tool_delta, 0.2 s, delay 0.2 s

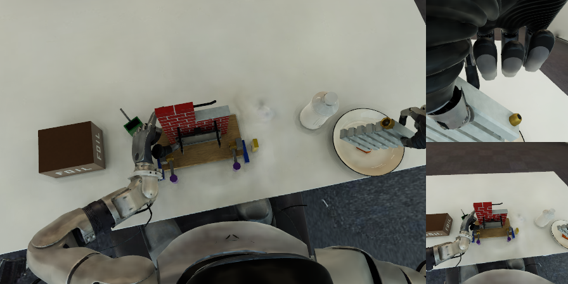R 398 552 183, -5 100 5, -10 5 -99, 23, tips -5 -73 136, -7 -109 136, 3 -76 82, 19 -75 79, 34 -83 75. L -102 633 220, 63 54 55, -46 -31 83, 78, tips -18 52 135, -18 147 127, 1 81 78, 15 83 79, 31 83 74. Camera 718, 0 96 28, 100 0 0

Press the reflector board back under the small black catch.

R500500500500500500485t500500500i500500500 L498510501499500501504t500501500i500500500
